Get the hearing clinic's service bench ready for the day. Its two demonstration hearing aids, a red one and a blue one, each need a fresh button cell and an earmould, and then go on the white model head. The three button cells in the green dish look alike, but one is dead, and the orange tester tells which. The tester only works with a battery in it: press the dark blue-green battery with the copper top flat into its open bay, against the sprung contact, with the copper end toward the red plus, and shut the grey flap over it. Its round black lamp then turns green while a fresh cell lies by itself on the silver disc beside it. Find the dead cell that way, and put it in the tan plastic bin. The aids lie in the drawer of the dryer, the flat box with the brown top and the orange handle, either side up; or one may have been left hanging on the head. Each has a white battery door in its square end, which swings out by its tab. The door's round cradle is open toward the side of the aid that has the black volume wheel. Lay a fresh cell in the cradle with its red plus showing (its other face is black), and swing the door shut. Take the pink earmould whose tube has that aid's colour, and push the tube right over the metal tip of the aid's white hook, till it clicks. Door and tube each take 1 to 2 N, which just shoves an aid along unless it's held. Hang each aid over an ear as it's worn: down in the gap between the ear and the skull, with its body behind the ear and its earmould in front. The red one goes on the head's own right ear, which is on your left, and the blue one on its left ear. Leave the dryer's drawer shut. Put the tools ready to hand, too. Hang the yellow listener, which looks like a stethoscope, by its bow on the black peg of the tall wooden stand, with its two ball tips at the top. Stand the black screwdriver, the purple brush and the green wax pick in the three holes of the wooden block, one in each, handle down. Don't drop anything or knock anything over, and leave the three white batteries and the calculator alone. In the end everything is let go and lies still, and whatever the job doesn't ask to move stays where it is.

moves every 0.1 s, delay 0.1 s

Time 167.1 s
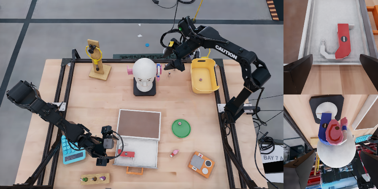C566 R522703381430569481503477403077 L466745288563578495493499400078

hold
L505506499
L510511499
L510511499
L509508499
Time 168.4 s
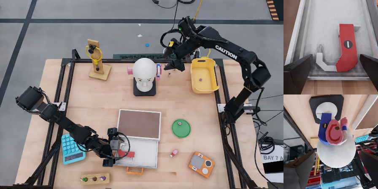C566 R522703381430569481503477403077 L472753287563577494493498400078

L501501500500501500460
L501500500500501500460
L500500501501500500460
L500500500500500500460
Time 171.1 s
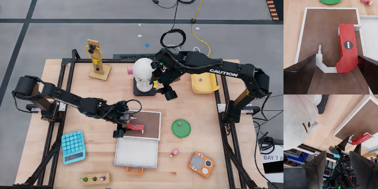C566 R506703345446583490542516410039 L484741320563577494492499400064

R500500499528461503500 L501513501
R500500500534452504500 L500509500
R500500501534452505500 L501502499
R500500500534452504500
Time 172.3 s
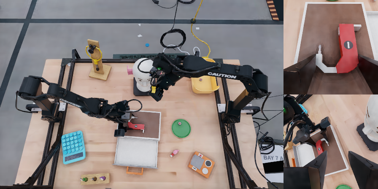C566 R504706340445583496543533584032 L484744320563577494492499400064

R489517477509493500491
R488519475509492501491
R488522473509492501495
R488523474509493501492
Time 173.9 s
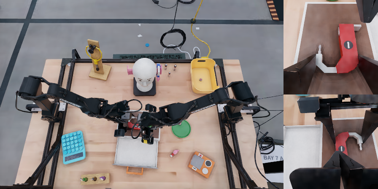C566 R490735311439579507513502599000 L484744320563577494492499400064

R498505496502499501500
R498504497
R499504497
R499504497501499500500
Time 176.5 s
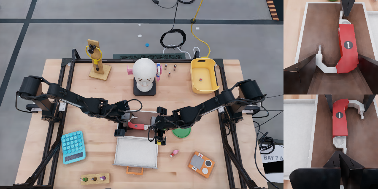C566 R505746314438578507511499599000 L484745320563577495492499400064

R501500514
R500500511
R500500506
R500500502
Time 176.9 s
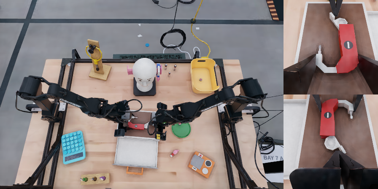C566 R505746318438578507511500599000 L484745321563577495493499400064

R501498497
R501496494
R501486495
R501478497
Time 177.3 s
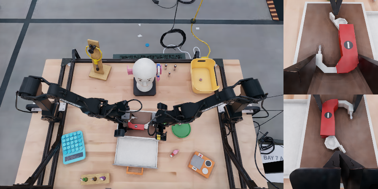C566 R506744316438578507511499599000 L484745320563577494492498400064

R500484499
R500494500
hold
hold
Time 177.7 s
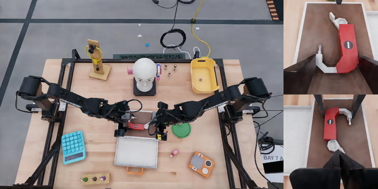C566 R506740316438578507511499599000 L484745320563577494492498400064

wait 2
R515504501501499497514
R529506503501498495508
R535509505500498494505
R535508504500498494504
R536508504500499494507
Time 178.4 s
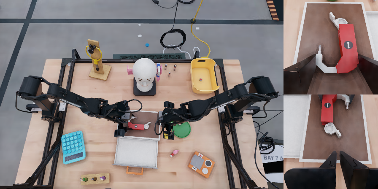C566 R518742318443582506509498600008 L484745320563577494492498400064

R536508504500498495505
R535507504500498495508
R536507504500498494507
R534507504499499494500
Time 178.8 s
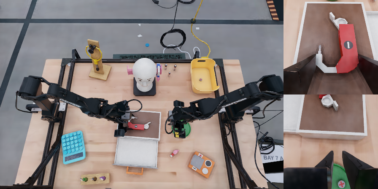C566 R533744319449586506506497600019 L484745320563577494492498400064

R523505503499499496500
R518504503500499497507
R517503502500499498507
R516503502500499498505
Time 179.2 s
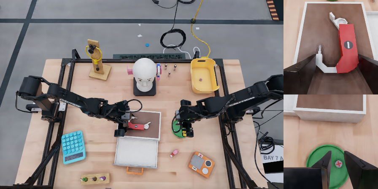C566 R541746320453588504505498600025 L484745320563577494492498400064

R513503502500500498500
R511502502500500498500
R509502501
R507501501
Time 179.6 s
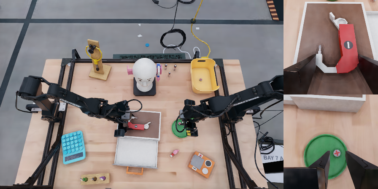C566 R546747321455589504504498600026 L484745320563577494492498400064

R506501501500499499500
R505501501
R505501500500500499500
R505502501
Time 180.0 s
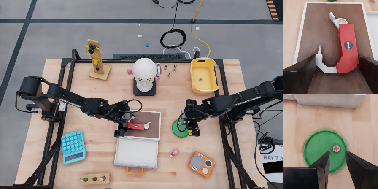C566 R548747321456590504503497600026 L484745320563577494492498400064

R504501501
R502501500
R501500500
hold
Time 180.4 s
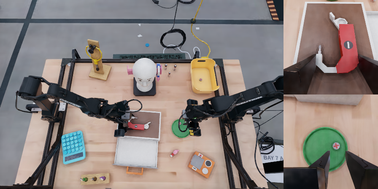C566 R549748321456590504504498600026 L484745320563577494492498400064

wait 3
R496507500
R493513500
R493513500
R495510500
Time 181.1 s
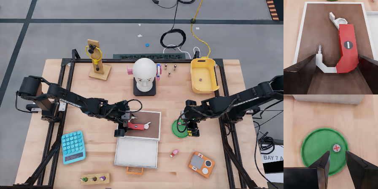C566 R547751321456590504504498600026 L484745320563577494492498400064

R496508500
R496507500
R496506500
R497505500
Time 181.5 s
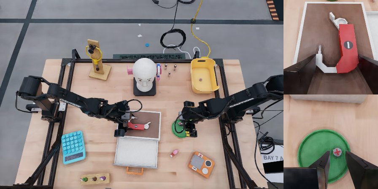C566 R546754321457590504504498600026 L484745320563577494492498400064

R498505500
R499505500
R498504500
R498504500
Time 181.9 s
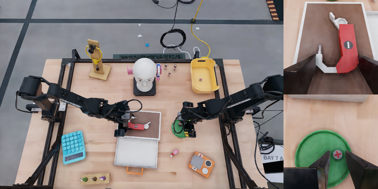C566 R545756321457590504504498600026 L484744320563577494492498400064

R499502500499500500473
R500501500499500500473
R500500500500500500485
R500500500500500500486
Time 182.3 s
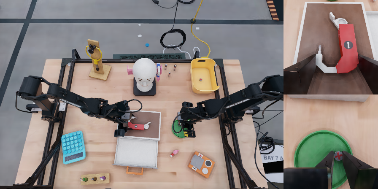C566 R545756321456590503504499600015 L484744320563577494492498400064

R500500500500500500486
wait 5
R498485500
R495470500
R477465496
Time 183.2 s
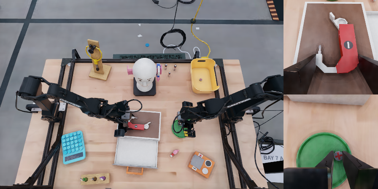C566 R544751321457590503504498600015 L484744320563577494492498400064

R461469494500501501490
R458477493500502501490
R463484494
R465488494500502500490
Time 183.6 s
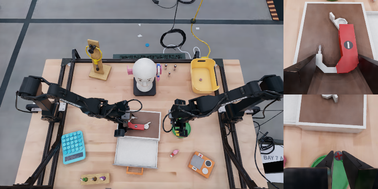C566 R529742319457590504506498600015 L484744320563577494492498400064

R475491496
R475495496500501501490
R469496495500501501490
R464494494
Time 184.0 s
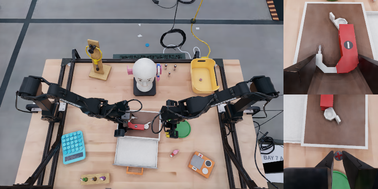C566 R518740317456590505507498600015 L484744320563577494492498400064

R476497496500501501490
R481500497
R482501497500502500490
R481500497
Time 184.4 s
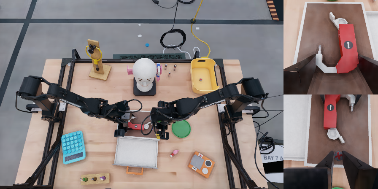C566 R509739316456590506509498600015 L484744320563577494492498400064

R485501498
R488501498
R490500498
R492500499
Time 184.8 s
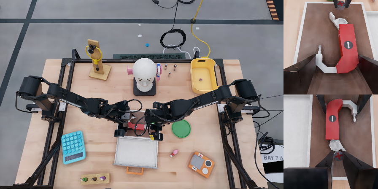C566 R504740315456590506510498599015 L484744320563577494492498400064

R493499499
R494499499
R495500499500501501490
R495500499
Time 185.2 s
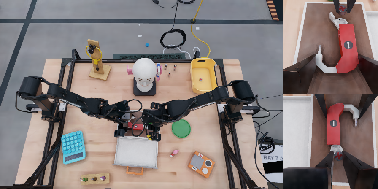C566 R502740315456590506510498599015 L484744320563577494492498400064

R494500499
R496500500
hold
hold
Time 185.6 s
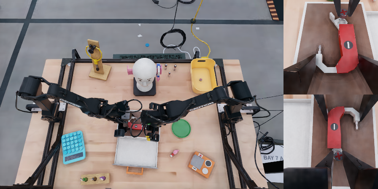C566 R500741314456589506511498599015 L484744320563577494492498400064

hold
R499503499
R500506499
R500506499
R500506500
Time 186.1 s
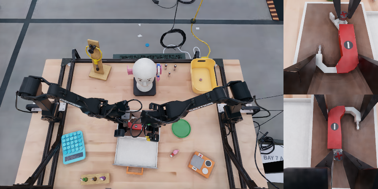C566 R500742314456589506511498599015 L484744320563577494492498400064

R499505500500500499490
R500504500
R500503500
R500504500
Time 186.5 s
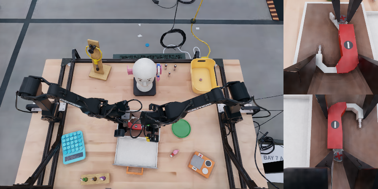C566 R500744314457590507511498599015 L484744320563577494492498400064

R500503500
R500502500500500500514
R500501500500500500508
R500500500500500500505
